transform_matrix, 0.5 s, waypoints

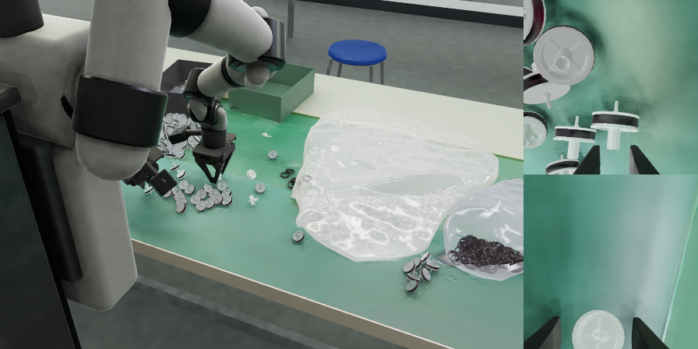R 441 10 18, 4 2 -100, 100 5 5, 34. L 327 133 33, 35 16 -92, -89 35 -28, 14. Camera -441 -506 692, 76 34 -55, 41 -91 0
right matrix: -0.053 0.998 0.045 0.441 0.998 0.052 0.023 0.010 0.021 0.046 -0.999 0.018; gripper: 0.034
left matrix: -0.274 -0.894 0.354 0.327 -0.923 0.348 0.162 0.133 -0.268 -0.282 -0.921 0.033; gripper: 0.014

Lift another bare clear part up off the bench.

right matrix: -0.049 0.998 0.043 0.443 0.998 0.047 0.032 0.011 0.030 0.045 -0.999 0.020; gripper: 0.015
left matrix: -0.234 -0.896 0.378 0.342 -0.972 0.213 -0.097 0.132 0.007 -0.390 -0.921 0.064; gripper: 0.015
